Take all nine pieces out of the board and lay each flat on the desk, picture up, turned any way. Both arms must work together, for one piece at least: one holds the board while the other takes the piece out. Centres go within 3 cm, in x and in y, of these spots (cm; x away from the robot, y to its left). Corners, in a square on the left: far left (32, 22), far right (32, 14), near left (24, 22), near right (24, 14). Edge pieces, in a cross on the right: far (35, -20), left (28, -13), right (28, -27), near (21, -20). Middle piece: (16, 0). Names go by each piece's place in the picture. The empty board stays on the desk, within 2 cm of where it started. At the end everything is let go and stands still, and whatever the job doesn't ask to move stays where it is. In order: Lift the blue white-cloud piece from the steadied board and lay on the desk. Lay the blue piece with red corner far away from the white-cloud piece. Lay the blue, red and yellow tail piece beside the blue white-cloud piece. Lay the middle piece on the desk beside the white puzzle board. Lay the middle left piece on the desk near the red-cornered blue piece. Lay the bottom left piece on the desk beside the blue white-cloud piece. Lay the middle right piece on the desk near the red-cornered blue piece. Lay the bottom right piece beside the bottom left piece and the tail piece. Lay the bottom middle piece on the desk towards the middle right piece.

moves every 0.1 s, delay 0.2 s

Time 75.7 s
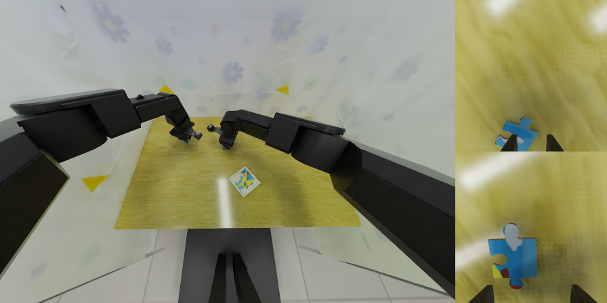C561 R504644340500600500533500594045e564565300 L451637342500600500451500413017e414546297

R498503499
R496505498501499500500
R495507496500498500500
R495508495
R495507497500498500500
R496507498
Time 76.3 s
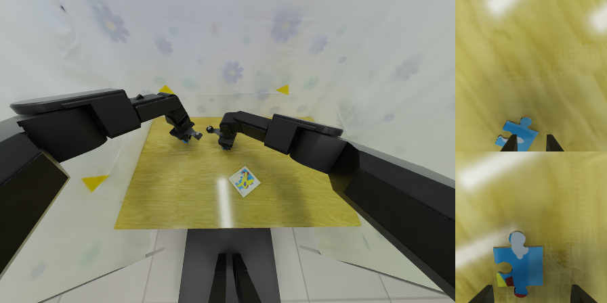C561 R502646339500600501532499595045e563566300 L451637342500600500451500413017e414546297

R498505498
R498505498
R497506498500499500500
R497506498
R499506498
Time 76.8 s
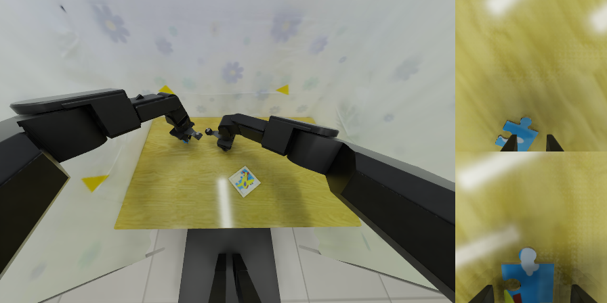C561 R501648338500600501530499595045e561566299 L451637342500600500451500413017e414546297

R500504500
R501503500
R501503500
R501503500
R501503500
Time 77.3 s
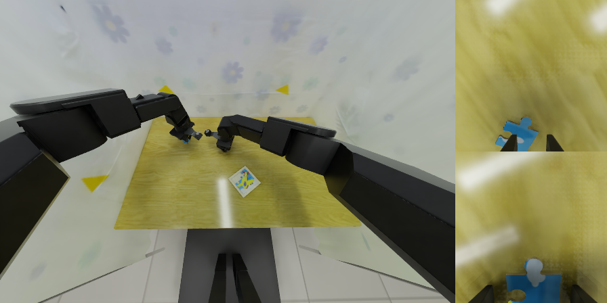C561 R500649338500600501529499596045e559567299 L451637342500600500451500413017e414546297

R501503500
R501503500
R501503500
R501502500500500499477
R501501500500500499477
R502501501500500499488
R503501502500500500495
R503500503500500500495
R503498503500501499495
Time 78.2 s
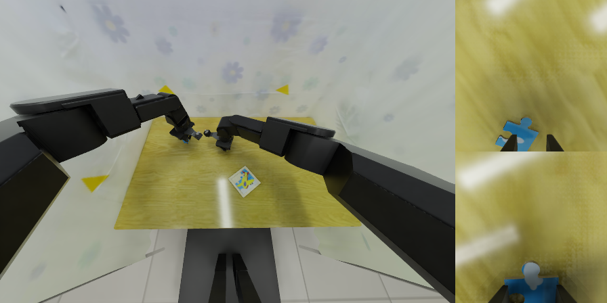C561 R499649337500600500529500596027e559567299 L451637342500600500451500413017e414546297

R503495503500501499505
R502492503
R501487503
R498483502
R496482503501499503500
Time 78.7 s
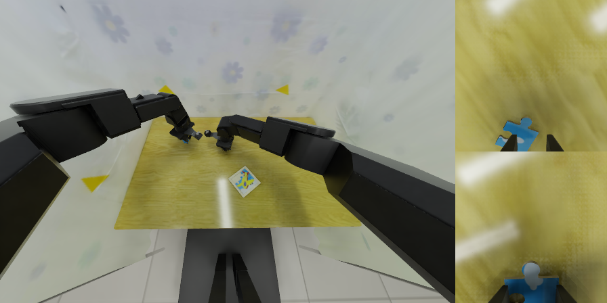C561 R500649337503600500529499596027e559567299 L451637342500600500451500413017e414546297

R500482506
R502486507
R500489507
R500491506
R499491505
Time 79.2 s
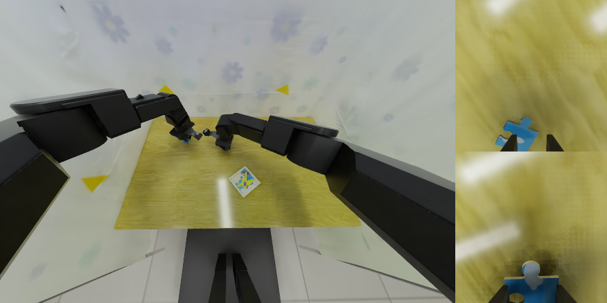C561 R500645336502600499528500596027e561566300 L451637342500600500451500413017e414546297

R499491505
R500491505
R501493505
R501497503
hold
hold
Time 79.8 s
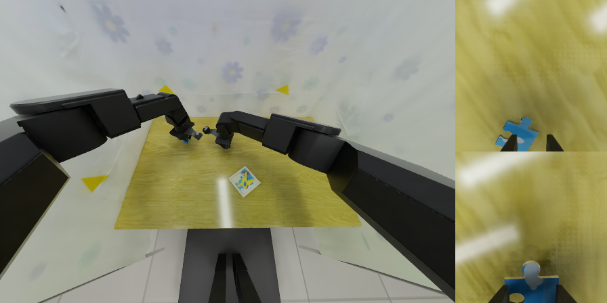C561 R500643337501600500528499596027e562565300 L451637342500600500451500413017e414546297

hold
R506499502
R512497505
R524495511500496500500 L505501497
R531494514501493500500 L511501494500501500500
R535496517501489499500 L523501489499502499500
R536500515501484498500 L531500485499502499500
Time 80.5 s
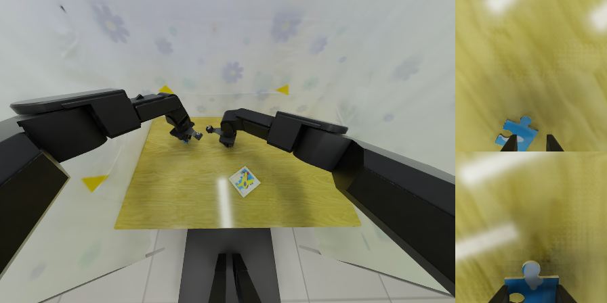C561 R505641339499600500524501597027e566563301 L451637342499600501451500413017e414546297

R537505516501484496500 L539502483499504498500
R541507516500485496500 L540502482499504497500
R543508517501485496500 L538501483500503497500
R543506517501485496500 L537501483500503498500e511508503
R541505516500485496500 L537502482499503498500e514507504
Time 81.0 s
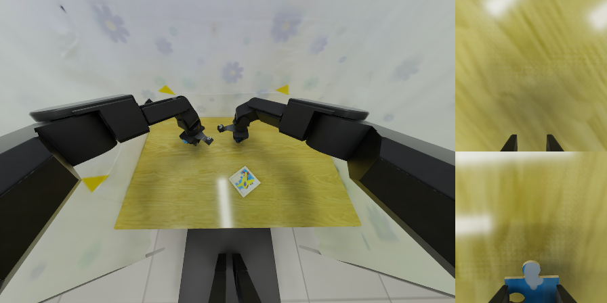C561 R519640346497600500487499599027e570554305 L466636335498600501447499415017e418551298

R541504517501485496500 L533503482499505501500
R540504517501485496500 L534501482499503499500
R540504515500484496500 L534503481499503499500
R541503515501484496500 L534504478498504499500
R539503514501484496500 L535504479499504499500
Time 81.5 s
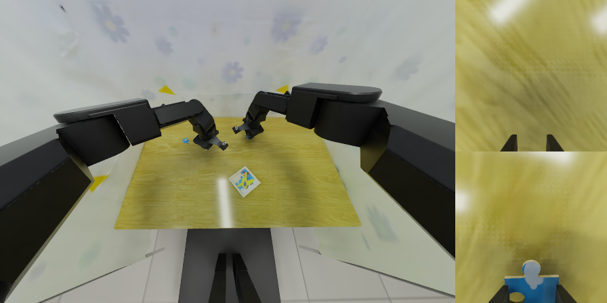C561 R535642352496600500455499589027e569545308 L482635328499600500445500417017e424554299

R538506513501484496500 L535503480499504499500
R539509513501484496500 L534504478498504500500
R530516509501491496500 L533504479499503500500
R521521506501499495500 L534504479499503499500
R510519503500501497500 L533504478498504499500
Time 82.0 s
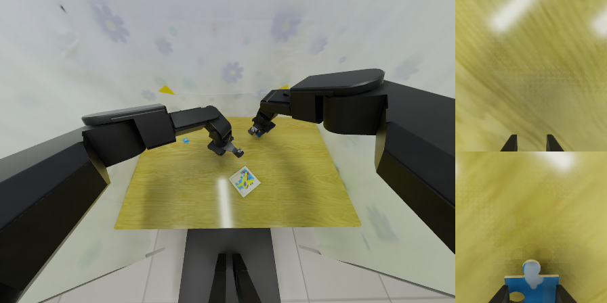C561 R547644357497600500432498574026e567541310 L496635321499600500441500419017e433558300

R502519496e490520495 L533504478498504500500
R499512497e497514496 L534504479499503500500
R496506499 L533504479499503500500
R500504500 L532504479498503500500
R501504500 L529505482
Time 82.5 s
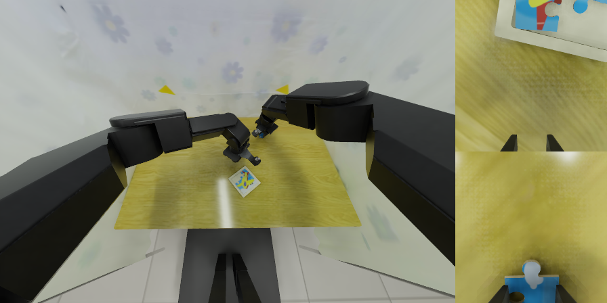C561 R552649359499600500432499573026e564546309 L513634313499600500437500422017e444561301

R500504499 L519505487499501500500
R500504499 L510512490
R499504498 L507516492
R499504498 L507518491499500502500
R499502499 L507514491
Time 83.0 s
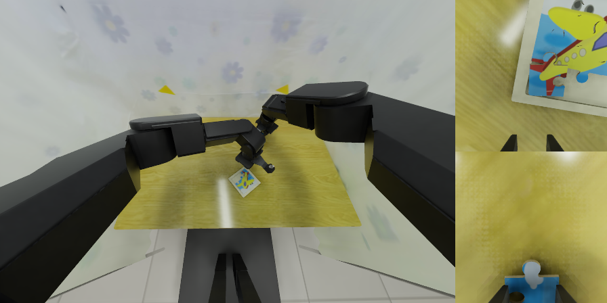C561 R552649359500600500432500574026e564546309 L524635307500600500435500424017e453563301

L504512494
L501513497
L501513496
L501512495
L502511496
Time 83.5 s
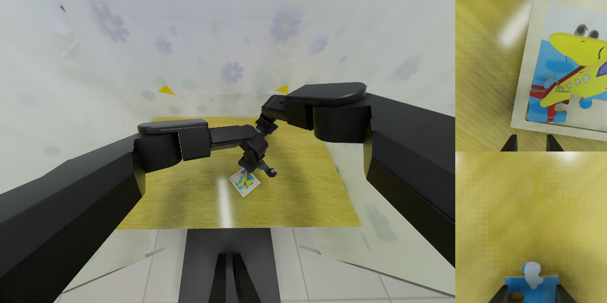C561 R552649359500600500432500574026e564547308 L526639304499600500434499425017e456566300

L501511496
L501511496
L500509496
L500507497
L500506498
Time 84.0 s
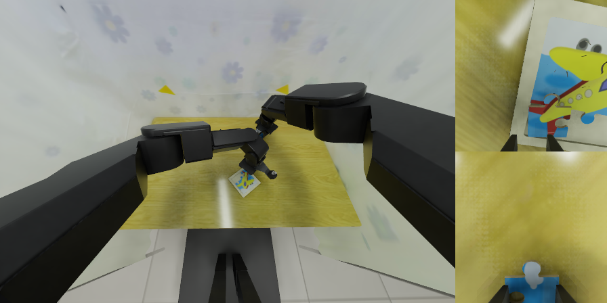C561 R552649359500600500432500574026e564547308 L527641303499600500434499425017e457567299

L500506498
L499506498
L499506498
L499505498
L500503500
hold
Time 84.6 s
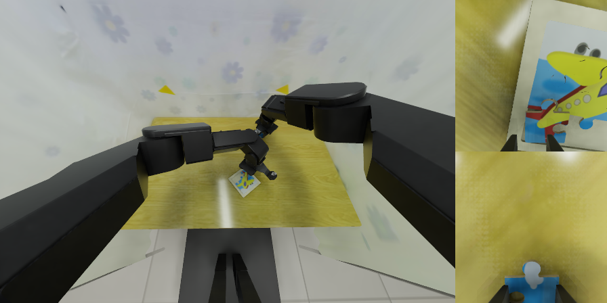C561 R552649359500600500432500574026e564547308 L527642303499600499434499425017e458568299

hold
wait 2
R500503500 L500503498
R500504500 L501505496
R501504500500500499520 L501506494499501500500
R501504499500500499520 L501506494
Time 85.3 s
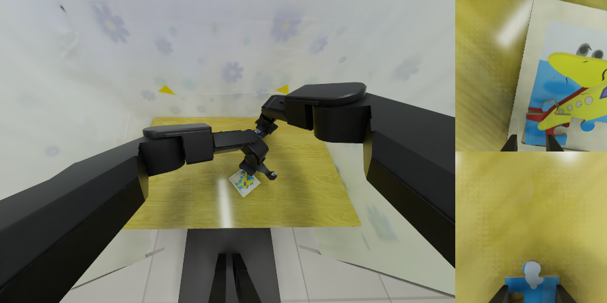C561 R552649359500600500432500574026e563547308 L527643303498600500435499424017e458568298

R502501498500500499513 L501506495500501500500
R505498497 L501507494
R502494497 L501506493499501500500
R501491498 L501505495
R502489501 L501504498
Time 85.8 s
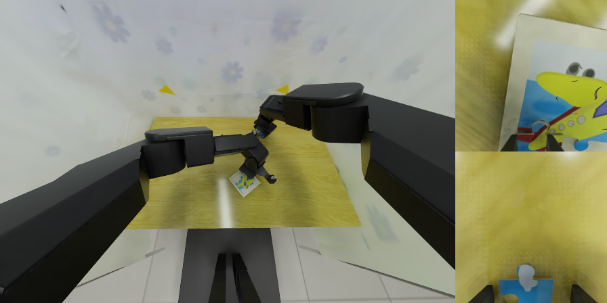C561 R551649359502600501432501573045e563546309 L528646300499600499433498426017e459570297

R502488504 L501505497500501500500
R503485506 L501505497
R504485508 L500504496
R504488507 L500505498
R504492506 L500505499
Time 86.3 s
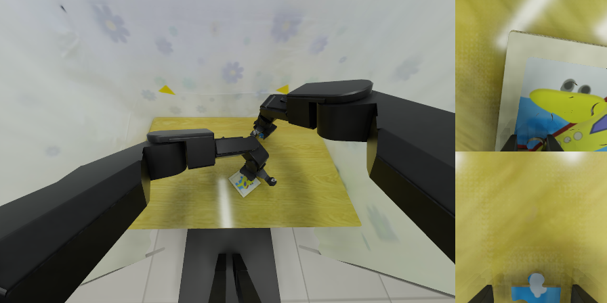C561 R550647357502600499431502573045e565545309 L528647299499600499432498426017e460571297

R503493505 L500504499
R504493505 L499504499
R504493505 L499503499
R504493506 L499503499
R504494506 L498504499
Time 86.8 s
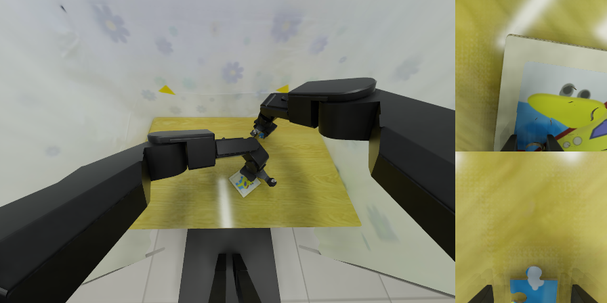C561 R550646357501600499431501573045e566544309 L528648298499600499432499427017e460571296

R502497503 L499503499
L498503499
L498503499
L498503499
L498503499
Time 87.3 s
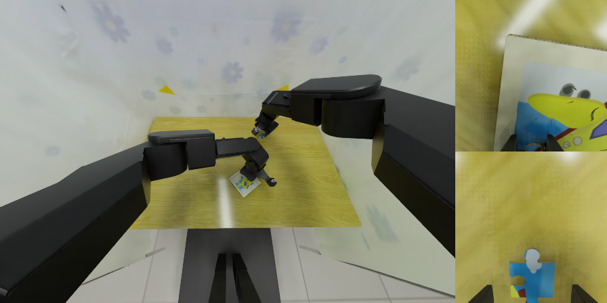C561 R552645358501600500432500573045e567543309 L529648298499600499432499427017e460571296

L498503499
L499503499500500500490
L498503499500500500490
L498503500500500501495
L498503500
L499501501
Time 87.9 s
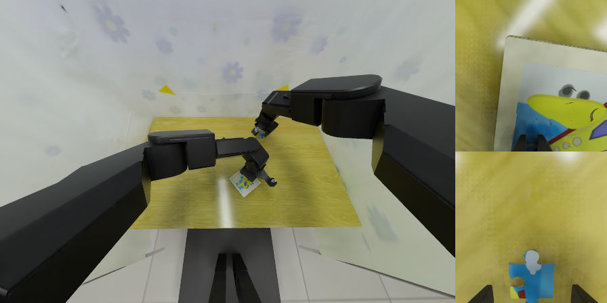C561 R551645358501600500432500573045e567543309 L529648298499600499432499427006e460571296

L499499501
L499497501500500500507
L499494501
L500489501
L501484502
L502483502
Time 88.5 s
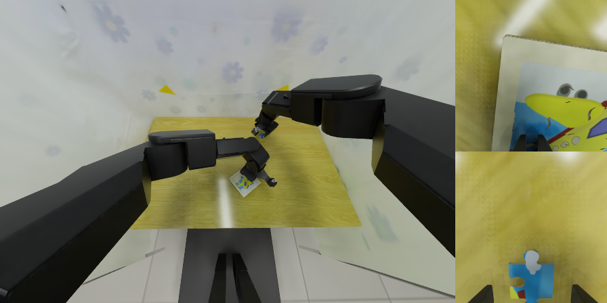C561 R551645358501600500432500573045e567543309 L528648298498600499432497427006e460571296

L502483505
L502486506
L502490506
L502492506
L502492506
